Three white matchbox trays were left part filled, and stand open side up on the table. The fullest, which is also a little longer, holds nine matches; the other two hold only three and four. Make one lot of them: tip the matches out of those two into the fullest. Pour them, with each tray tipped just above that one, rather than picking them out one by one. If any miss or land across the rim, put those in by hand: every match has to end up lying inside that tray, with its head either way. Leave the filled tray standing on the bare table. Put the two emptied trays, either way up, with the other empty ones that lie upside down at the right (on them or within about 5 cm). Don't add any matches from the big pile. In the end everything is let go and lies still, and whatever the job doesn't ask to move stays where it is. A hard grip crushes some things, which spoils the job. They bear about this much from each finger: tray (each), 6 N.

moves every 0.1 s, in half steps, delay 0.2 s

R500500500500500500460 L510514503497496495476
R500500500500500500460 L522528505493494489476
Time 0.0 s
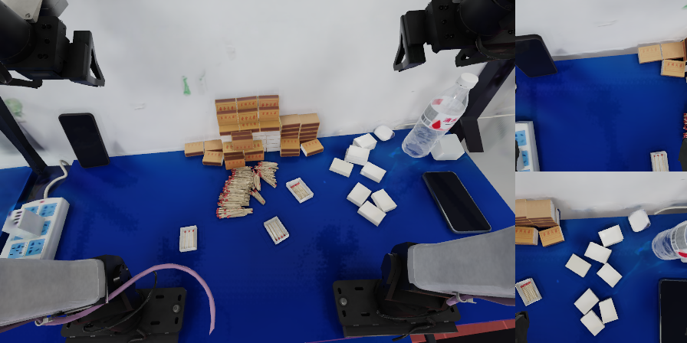C553 R565559345499589546600498505090 L426560336498588547600501502089

R500500500500500500471 L543560504485490483487
R500500500500500500491 L562582504479490478500
R500500500500500500495 L579604495472488477500
L585614487466486478500
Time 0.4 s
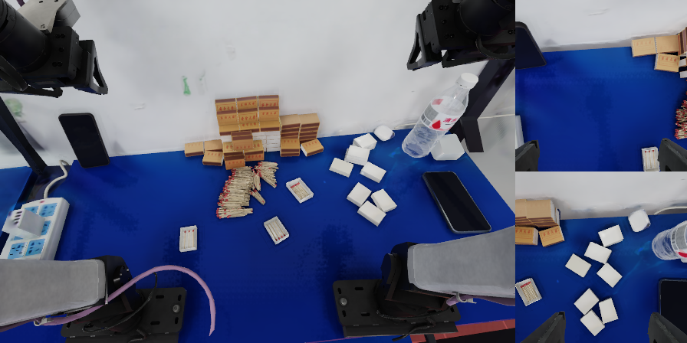C553 R565559345499589546600498505043 L431568335503592540600495503066

L587620473464484481500
L583622462463482485500
L578618445464482491500
L573616433463482495500
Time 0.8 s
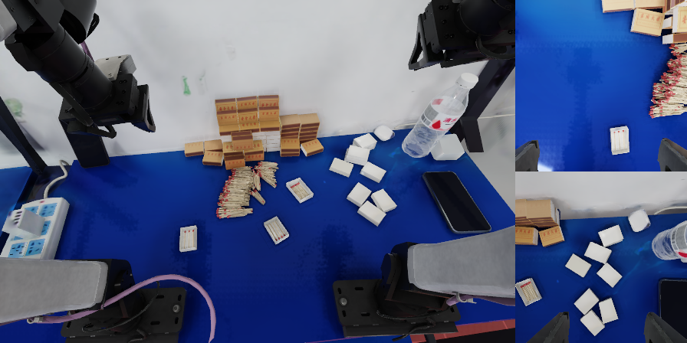C553 R565559345499589546600498505043 L446587330510597520599488508066

L563612420460482501500
L552612411459482506500
R500500500500500500493 L538604409465486508493
R500500500500500500493 L527596413471490510493
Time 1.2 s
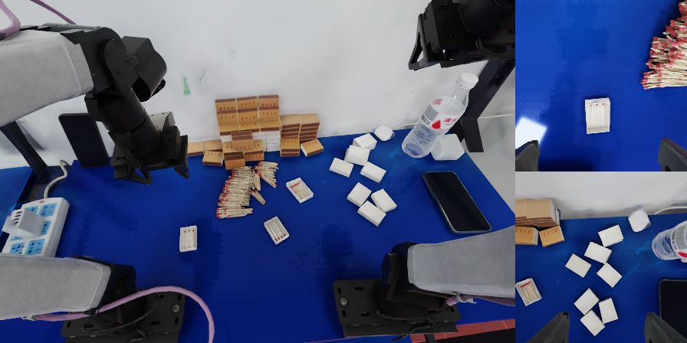C553 R565559345499589546600498505043 L456606316509600498599491513066

L514576439481492508500
L505560463485496506500
L501534486493496502500
L501518493
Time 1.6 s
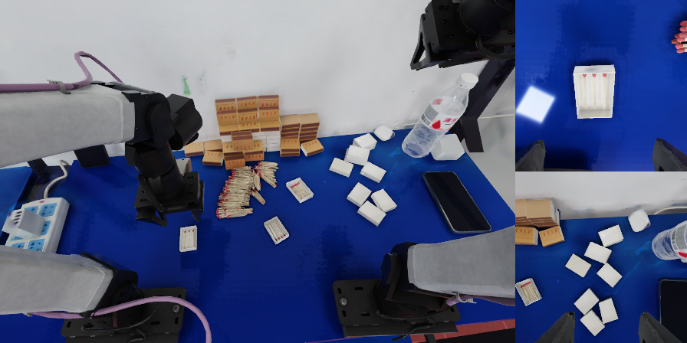C553 R565559345499589546600498505036 L459619305504599486599498516060

L502506494
L500504490
L499502486494498501500
L498502483493498502500
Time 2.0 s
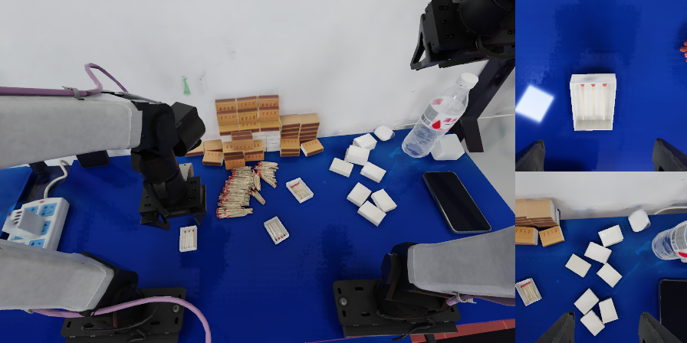C553 R565559345499589546600498505036 L459621306504599487599498516060

L499502486493500502500
L499500486494500501500
L498500490
L498500490
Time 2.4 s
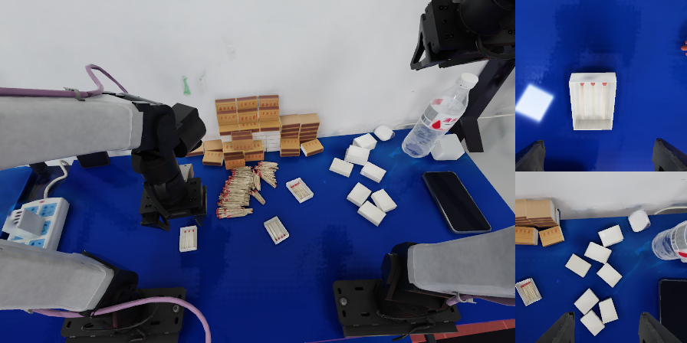C553 R565559345499589546600498505036 L460621305504599486599498516060

L498500496
hold
hold
hold
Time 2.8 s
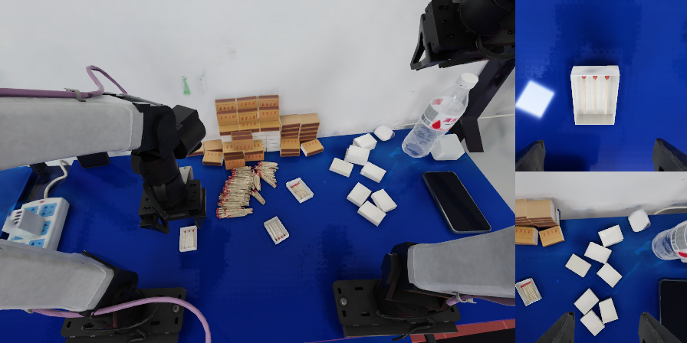C553 R565559345499589546600498505036 L459621304504599484599499516060

hold
L501506508503502500500
L502512517504504498500
L500524526506506499500
L498534534507508498500
L498540532507506498500
L497542529507504498500
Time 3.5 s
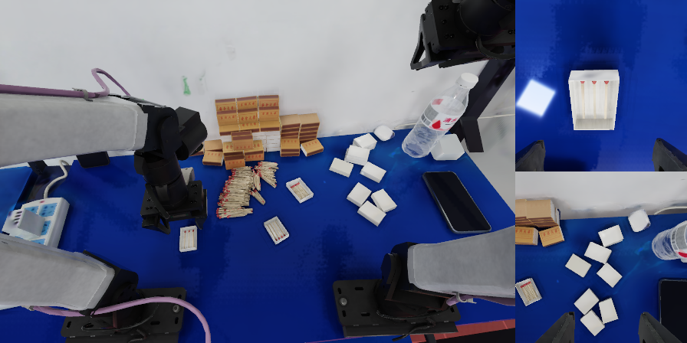C553 R565559345499589546600498505036 L459624305504598483599499515060

L499538520508504499500
L499534517508504499500
L498526512506504499500
L498522509
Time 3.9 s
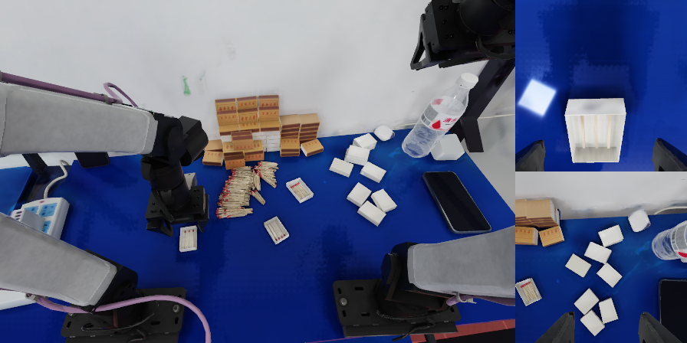C553 R565559345499589546600498505036 L459630306504598482599499515060

L498514512
L498508512
L500504513504502501478
L498504512504502501478
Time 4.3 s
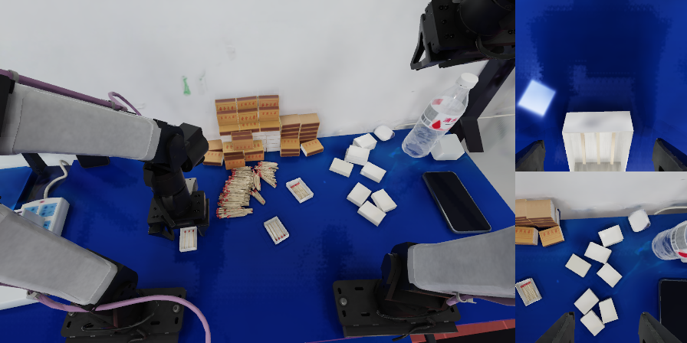C553 R565559345499589546600498505036 L459632305504598482599499515060

L498502512504502501488
L498502512
L500502510
L499500507
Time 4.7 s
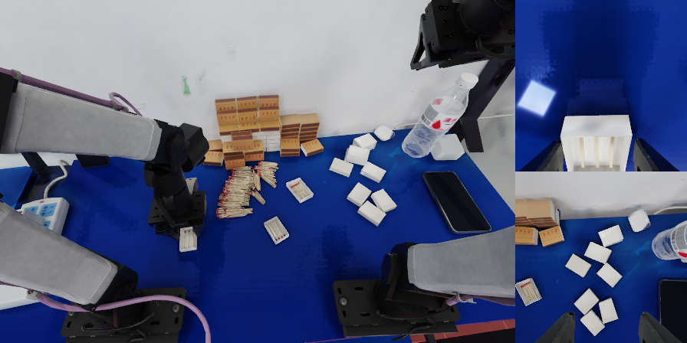C553 R565559345499589546600498505036 L459633306504598482599499515038

L498500506502502501493
L497500503500502500493
hold
hold
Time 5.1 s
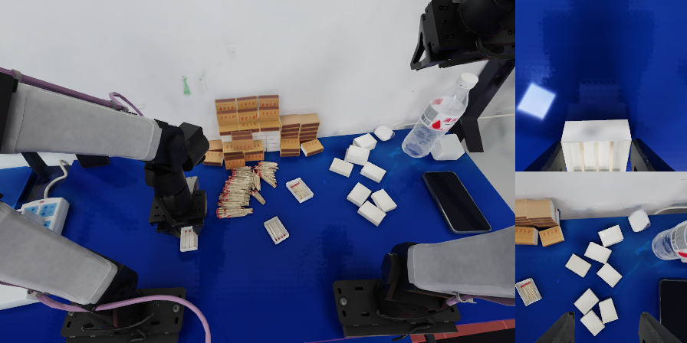C553 R565559345499589546600498505036 L459633306504599483599498514033

hold
hold
hold
hold
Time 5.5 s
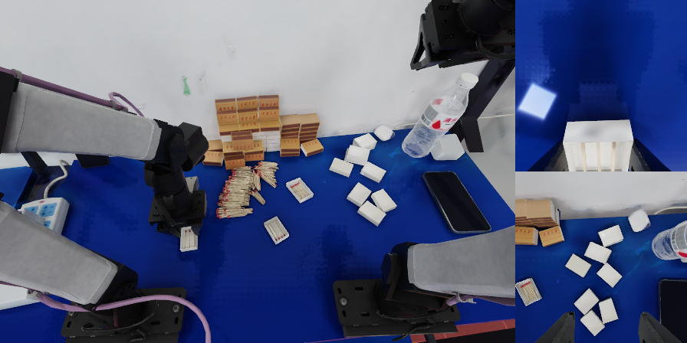C553 R565559345499589546600498505036 L459633306504598483599498513033

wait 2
R497498503502500501500 L499482494497498500500
R495496506502500504500 L500466487494496501500
R471502507509498518500 L523444506499492492500
R448508510515496533500 L547426528508486481500
R406526496519492556500 L592420562517480463500
R372532483523488576500 L626422579522474448500
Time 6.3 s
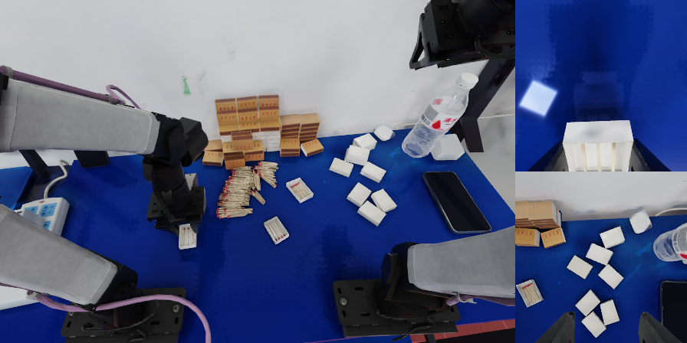C553 R563560345495588547600502505036 L460628309506599484599497515033

R350540463522482590500 L646422580519476438500
R341540451519478598500 L654418576517480434500
R349546439511474597500 L654410571513484433500
R356548430507472596500 L656404565511488432500
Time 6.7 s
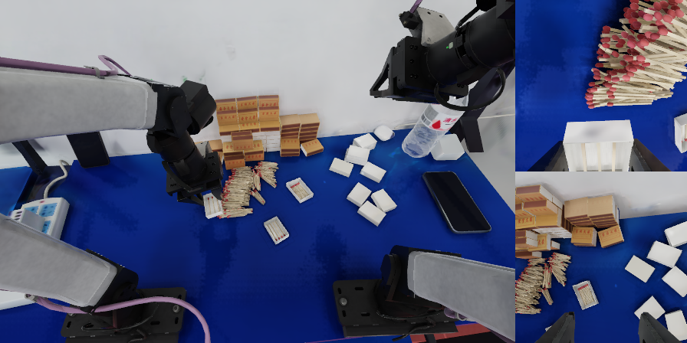C553 R545572337463577551592537511036 L477617322530595498593472524033

R376550430503474582500 L645402553509494435500
R394550434500476570500 L634402542507498441500
R422532463500482544500 L603418529504502454500
R445518486501486524500 L580436519505504465500
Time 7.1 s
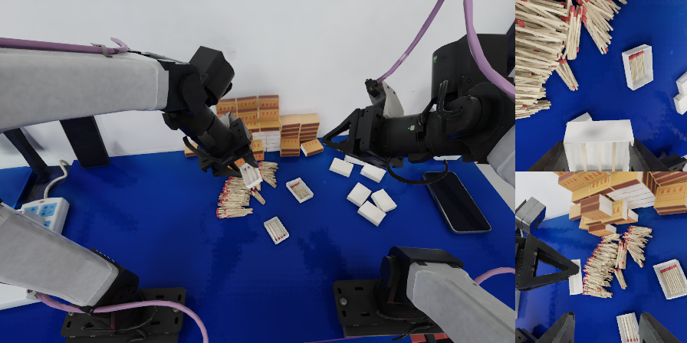C553 R527588324431557544569570518036 L496606331554584505581447525033

R468496505504492511500 L552458509503504477500
R482490509506496508500 L537472499503504484500
R492492506503500505500 L530476498501504486500
R495496503 L527476499503504487500
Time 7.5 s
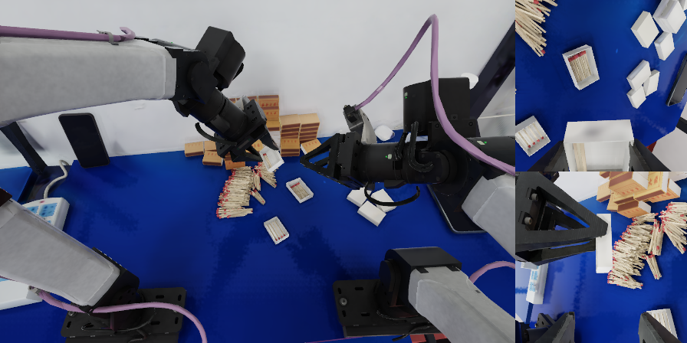C553 R521591322424551540562575522036 L503601334561579506575439525033

R494498501 L526478500503504487500
R496500499 L526478500504504488500
R497500497 L523480500503504490500
L517484501503502493500
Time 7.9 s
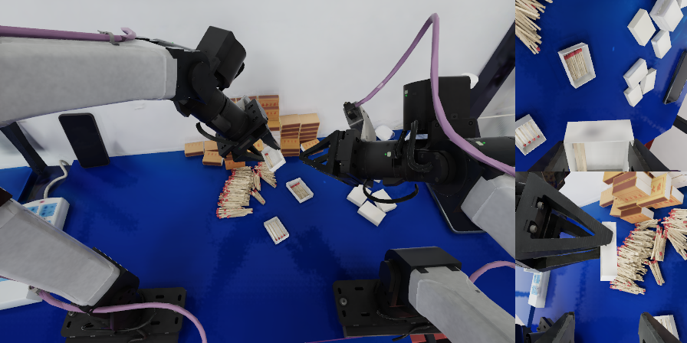C553 R521590323424550541561576522036 L504600333563577506574437525033

L507488503
L502494501
hold
hold
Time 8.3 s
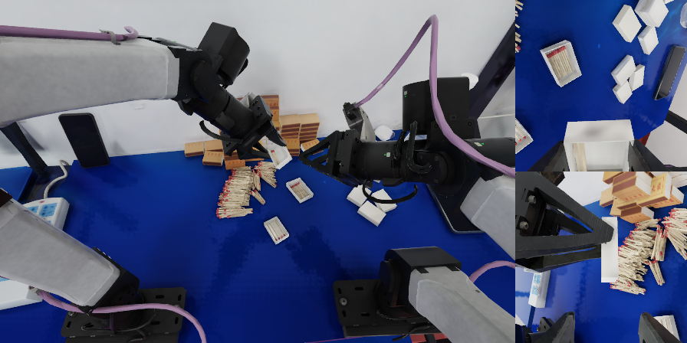C553 R521590323424550541561576522036 L506598334566575506572435523033

hold
hold
hold
R495498516502502504500
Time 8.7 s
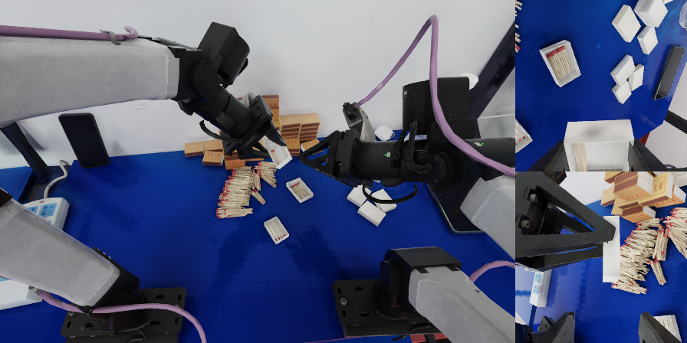C553 R520590322423549541561576523036 L506598334566575506572435523033

R492498532503504505500
R482506545502504507500
R474514548501504506500
R473516540
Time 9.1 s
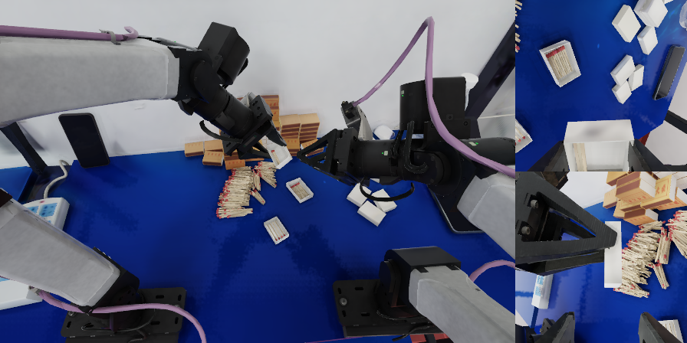C553 R519591325422548540559578522036 L506598334566575506572435523033

R478512534503506500500
R483510525504506498500
R484512520504504495500
R493512515503506497500
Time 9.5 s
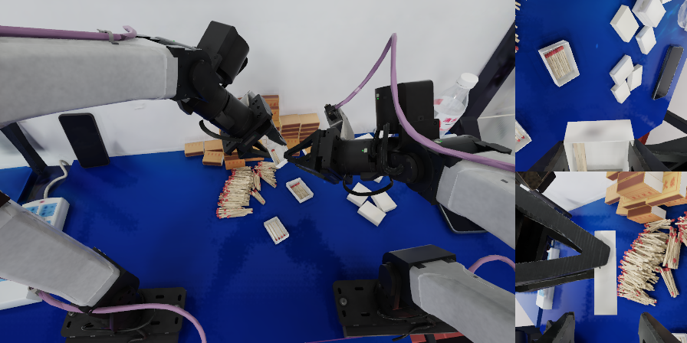C553 R513595328420547536557580521036 L506598334566575507572434523033

R500506516503508497500
R506502515504508495482
R506498515504506495482
R506500512504506495490
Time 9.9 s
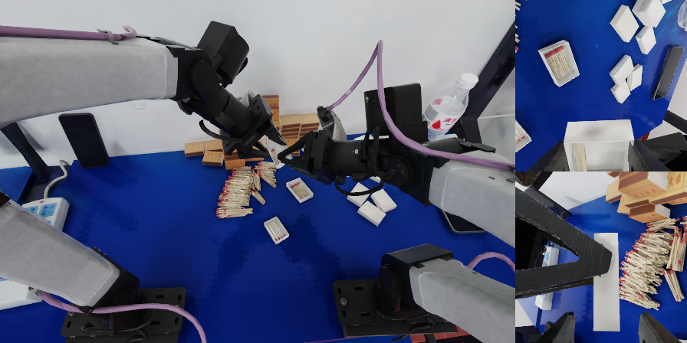C553 R512596328420548536557580521028 L506598334566575507572434523032

R506498512504506495500
R504498511503504497500
R504496508
R501496506503502500493
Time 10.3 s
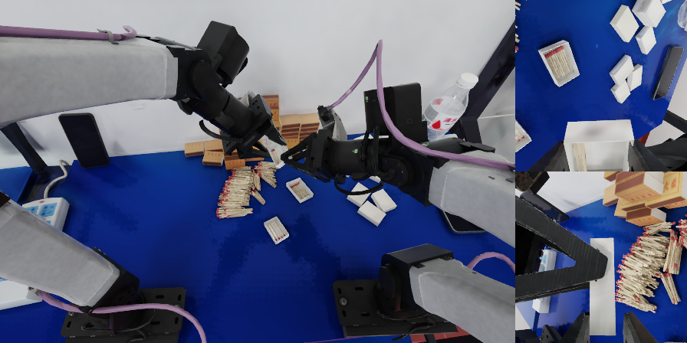C553 R512597329421549538558579520019 L506598334566575507572434523032

R502496504503502500493
R502496504503502500495
R503496503
R503496503
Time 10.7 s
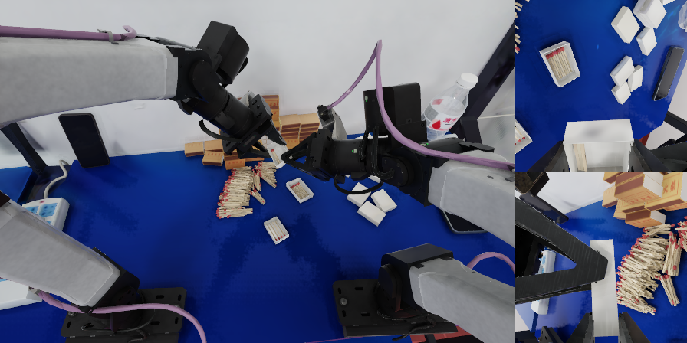C553 R512597329421548538558579521013 L506598334566575507572435523032

R502496501
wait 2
L498504499
L498504499
L498504499
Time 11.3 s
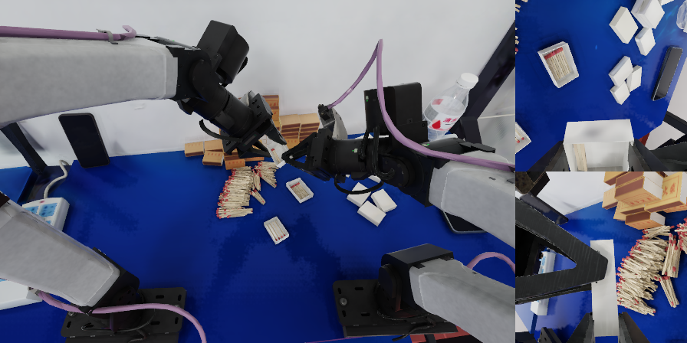C553 R512596329421548538558578521012 L506597334566575507572434523032

L498504499
L498504499
L498504499
L498504499
L498504499
L498504499
L498504499
L498504499
hold
hold
hold
hold
L498504499
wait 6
L500502497499502502515
L500502497499502502515
L502500501500500500509
L504494508
L504494508
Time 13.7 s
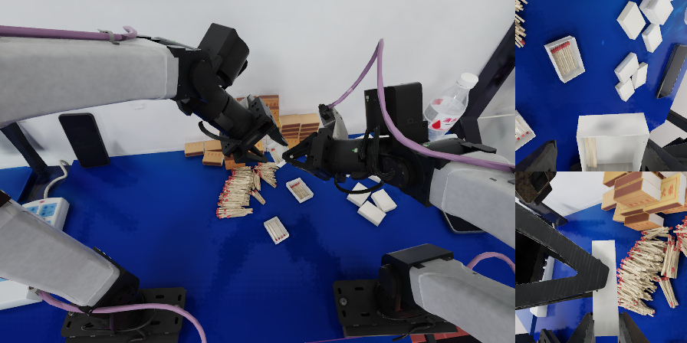C553 R512596329422548539559578521012 L506598333565576505573436525047

L504494508
L493478505507504495500
L483462502508508494500
R502502501498500499500 L482432519531512481500
R505506504497502497500 L481406536552512468500
R516520513497514487500 L490404538570514459500
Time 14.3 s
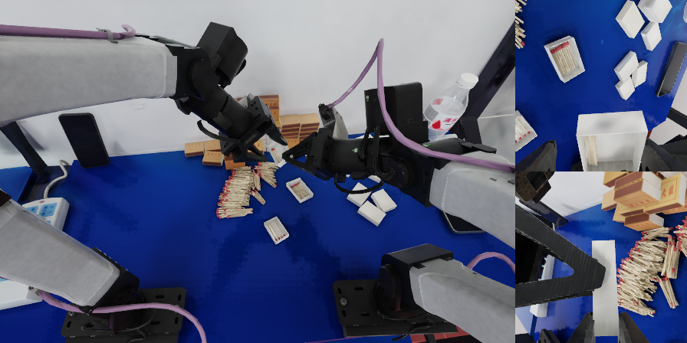C553 R512596329422548539559578521012 L504597334566575505573435521047

R524534522495524478500 L503418531581518455500
R543554530495542462500 L507454513562516465500
R559570532492554450500 L506472505544512474500
R581576530495564439500 L505470507531508481500
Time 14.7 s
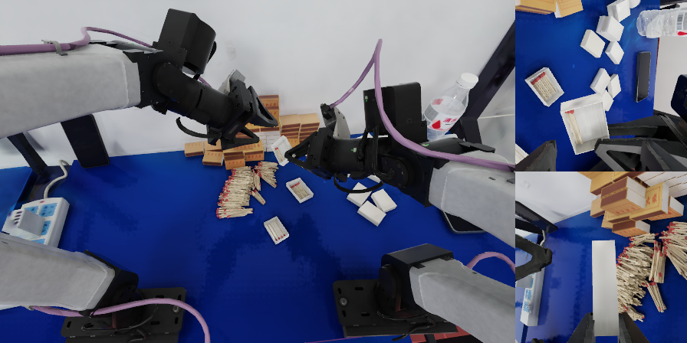C553 R515599332429554546566573516012 L501590337577560521562421498047

R599580527497572431500 L505466507524506486500
R609570519503574430500 L506464508520504488500
R613560510508572429500 L506468505516504490500
R601554502514562439500 L503472503513502490500
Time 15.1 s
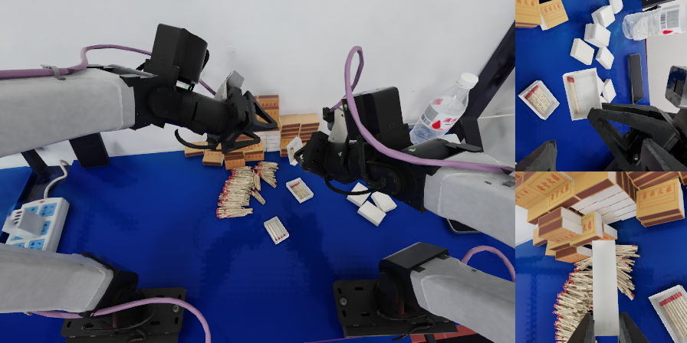C553 R521605337461567563586552498012 L501590338580555524558419490047

R587550498516552446500 L503474500512502492500
R561564488505532463500 L503478500509502492500
R540570486498516477500 L502486501507502495500
R527552489496508489500 L502496501
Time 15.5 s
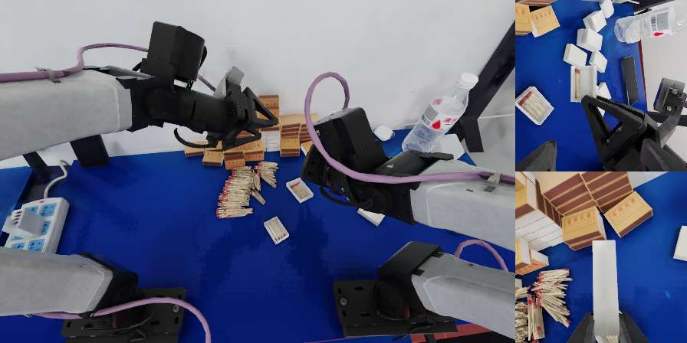C553 R530612336493569572594529481012 L502587338582551525556418486047

R518532491498504493500
R512514494501504496500
R512512494499504494500
R516516490498504493500
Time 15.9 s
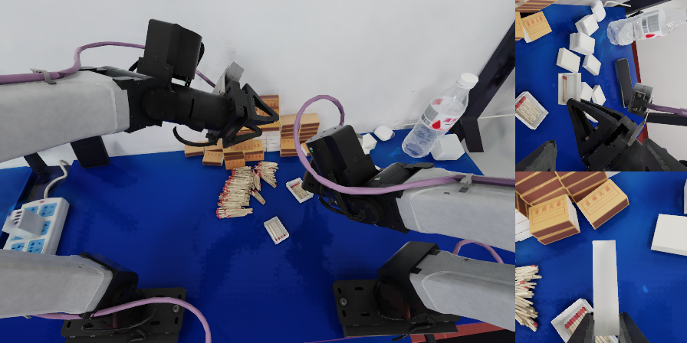C553 R531617336496570572594527480012 L502586338583550526554418484047

R517518488496504492500
R516518490495504493500
R511510493
R507506495
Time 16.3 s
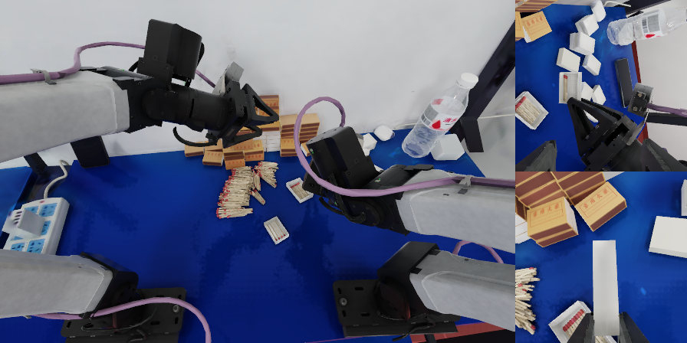C553 R533618335498570572594525478012 L502586338583550526554418484047

R504506495
R504506495
R503506497
R500504497
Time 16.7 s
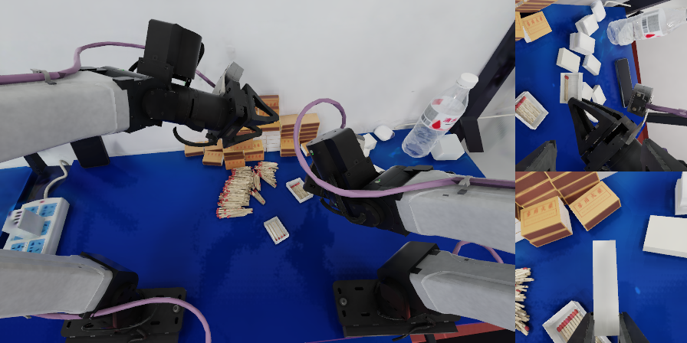C553 R533618335499570571594524477012 L502586338583550526554418484047

hold
hold
hold
hold
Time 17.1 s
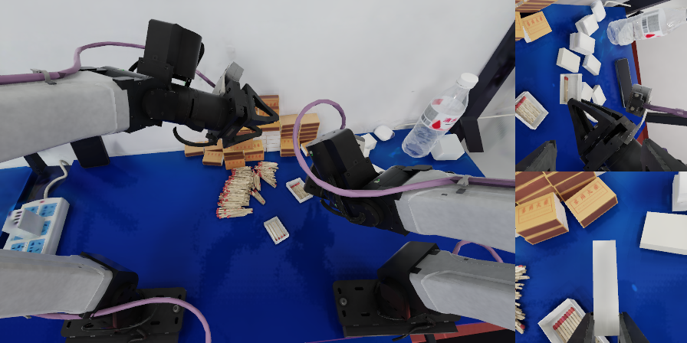C553 R533619335499571571594524477012 L502586338583550526554418484047

R498500499501496493500
R497500497502492488500
R489500494502484478500
R484498495501476470500
R475502493502470463500
R469500493503466461500
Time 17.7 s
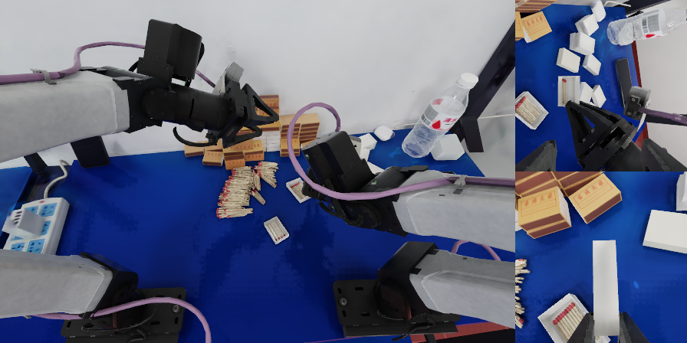C553 R532620333500571570597517483012 L502586338583550526554418484047

R466498498505468468500
R467496502507472475500
R474494507505482484500
R478494508508488491500
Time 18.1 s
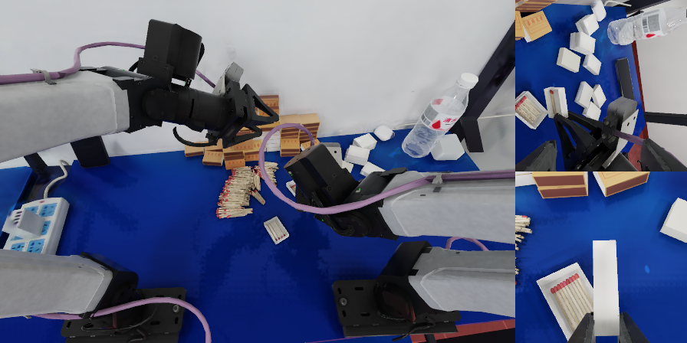C553 R528623330501573569600499500012 L502586338583550526555418484047

R483488512507494498500
R484484513507496501500
R489482514506498502500
R489484514506498502500
